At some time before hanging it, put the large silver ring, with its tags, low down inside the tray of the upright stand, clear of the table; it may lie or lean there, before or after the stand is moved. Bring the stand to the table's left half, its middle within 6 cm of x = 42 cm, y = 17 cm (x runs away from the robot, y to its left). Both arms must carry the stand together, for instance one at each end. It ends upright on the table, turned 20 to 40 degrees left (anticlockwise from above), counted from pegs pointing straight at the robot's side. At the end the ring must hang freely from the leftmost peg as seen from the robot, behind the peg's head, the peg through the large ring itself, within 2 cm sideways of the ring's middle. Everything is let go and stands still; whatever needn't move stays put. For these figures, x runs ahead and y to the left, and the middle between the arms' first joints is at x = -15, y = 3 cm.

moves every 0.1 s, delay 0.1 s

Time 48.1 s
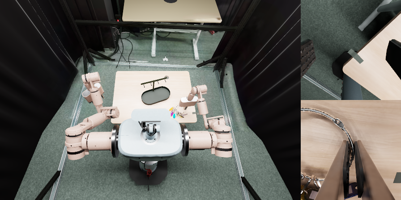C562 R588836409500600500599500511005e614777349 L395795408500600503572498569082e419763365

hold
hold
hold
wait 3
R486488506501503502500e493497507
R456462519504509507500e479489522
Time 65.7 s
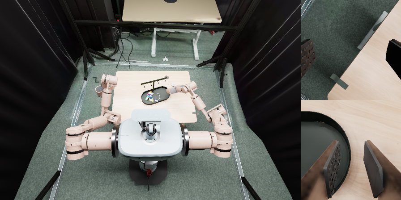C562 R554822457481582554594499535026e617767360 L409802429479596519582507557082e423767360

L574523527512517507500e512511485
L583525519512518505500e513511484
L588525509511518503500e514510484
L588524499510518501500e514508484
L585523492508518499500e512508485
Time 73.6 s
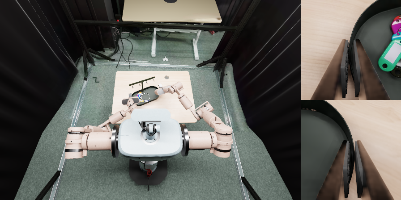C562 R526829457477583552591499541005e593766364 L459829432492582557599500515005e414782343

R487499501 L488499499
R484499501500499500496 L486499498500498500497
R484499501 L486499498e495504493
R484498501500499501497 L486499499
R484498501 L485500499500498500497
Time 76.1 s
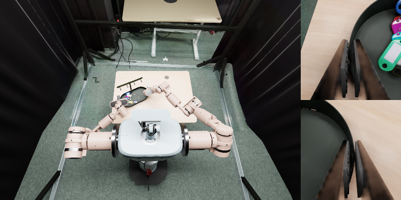C562 R498831457473582550588499548005e572756368 L433831427488582556598500522004e399787333

R495501501 L496502501
R496501501e497493504 L496502500
R496501501e498493504 L496501500
R497500501 L497501500
R497500501 L497501501
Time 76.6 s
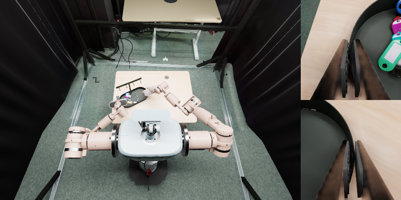C562 R496832457473582550588499548005e570754368 L432832427487582556597500523004e398787332

R497500501 L497501500
R497500501 L497501500
R497500500 L497500500
R497500500500500500496 L498500501
R498501501 L499501501
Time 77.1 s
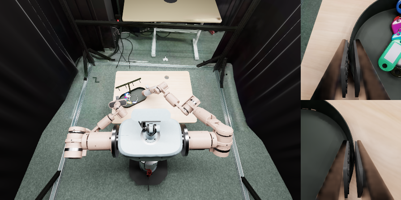C562 R495833457473582550588499548005e569753368 L430832427487582556597499523004e397787331

R499501501 L499502501
R500502500 L500502500
R500502500 L500502500
R500502500 L500502500
R499502500 L500502500
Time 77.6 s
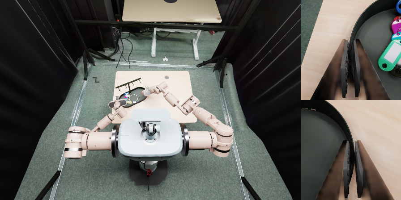C562 R495833458473582551587498548005e568753369 L430832428487582556597499523004e397787331

L500502500
hold
Re502497503
Re502497503
hold
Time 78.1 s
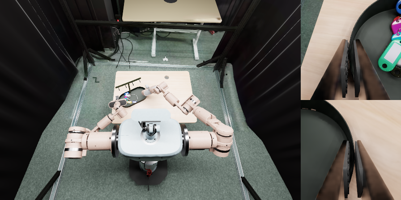C562 R495833459473582551587498548005e568752369 L430833428487581557597499523004e397787331

hold
R500500500499500501520 L500500501500499500521
R500500500499500501520 L500500501500499500521
R500500500500501500510 L500500500500501501510
hold
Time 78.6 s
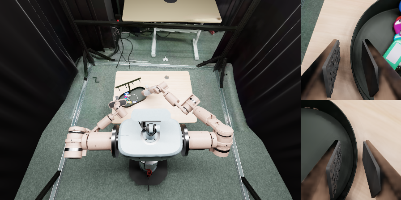C562 R494833458473582551588499548023e568752369 L430833428487581556597499524024e397787331

hold
hold
R500495500 L500494500
R500488500 L500488499
R500486500 L500485499
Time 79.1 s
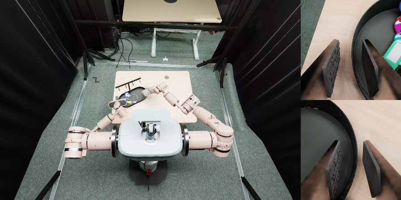C562 R494832458473582550587499548024e568752369 L429832428486582556597500524024e397787331

R500488501 L500488500
R501489500 L501489498
R500487500 L502488496
R500488501 L502488496
R500493501 L501493498
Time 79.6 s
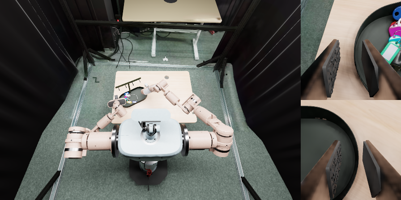C562 R493826458473582550587499549024e570752370 L429826426486582556597500524024e397787332

R500498500 L501497499
L500499500
hold
hold
R505497502e505501502
R516491504499502501500e516501505
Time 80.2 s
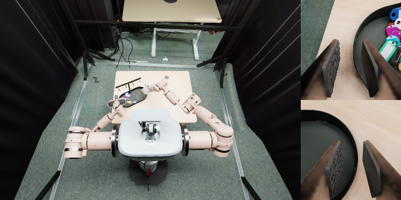C562 R494824458473582550587499549024e572751371 L429825426486582556597500524024e398787333

R531484505499505501500e530501509
R544479503498506500500e543500511
R552479495497506499500e551497512
R556480486496506498500e555495510
R557485477496504496500e555493507
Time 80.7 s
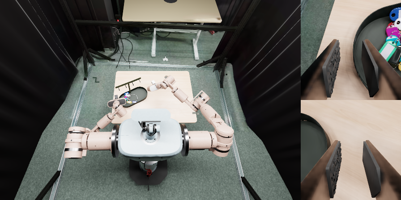C562 R512816457476584549592503540024e588751375 L429825426486582556597500524024e398787333

R553490473495503496500e550493504
R544495474496502496500e539493502
R528497483498501497500e524495500
R512499493e509497500
R504501500
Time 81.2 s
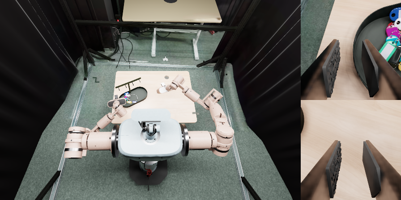C562 R533812446483588544593500536024e608748377 L429825426486582556597500524024e398786334

hold
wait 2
L521502502497505500500e508496511
L563504506493517503500e524486535
L590501508491525506500e536475552
L572496506493521506500e531476544
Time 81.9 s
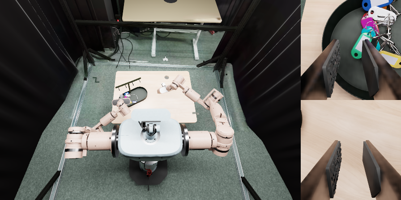C562 R533812446483588544593500536024e609748377 L445827427492585552600504508024e402784340

L533494504497510503500e515487522
L509497502
hold
hold
hold
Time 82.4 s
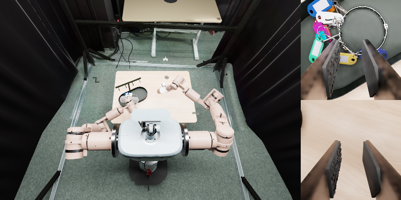C562 R533812446483588544593500536024e609748377 L460825428496587549599508494024e410778351

L503501501e502498503
L511504504497502501500e506491512
L521507508493504501500e512481524
L527506511490505501500e517472533
L527503512489504501500e520465537
L525499512489503501500e522460537
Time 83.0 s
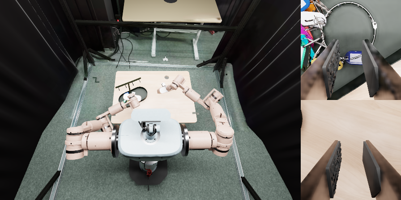C562 R533812446483588544593500536024e609748377 L467829431497592538599509488024e414770360

L521494511489501501500e522458534
L516490510490499501500e520459529
L512489508493498500500e516466521
L507492506496499499500e509479512
L503496503e503492505
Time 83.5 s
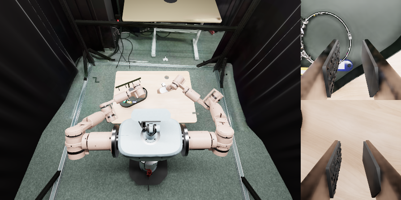C562 R533812446483588544593500536024e609748377 L475827435496597522599507486024e423753374

hold
hold
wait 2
L498504500502506499500
L497507501503513498500
L494509501504516498500
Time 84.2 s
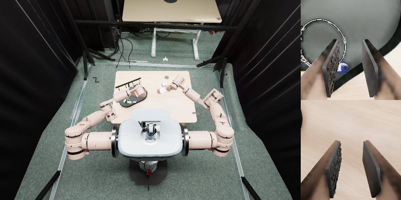C562 R533812446483588544593500536024e609748377 L477826436501597524597505476024e421753374

L493511500504515498500e483525485
L496507500502509499500e496522484
L498508498
L500508498499500499500
L500507499
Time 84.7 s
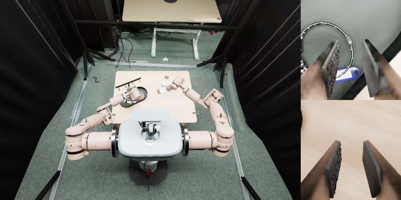C562 R533812446483588544593500536024e609748377 L474830436506596527593505463024e416760370

L500507500498500499500e505505495
L500506500e506505495
L501506499
L501505499499500499500
L500505500
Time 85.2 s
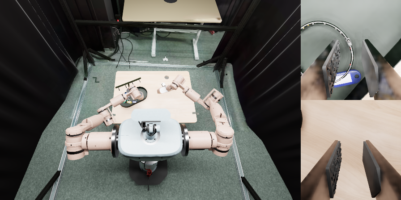C562 R533812446483588544593500536024e609748377 L474833436507597525593503463024e417761369

L499504500
L499504500499500500500
L500503500
L500503500
L500503499499500499500
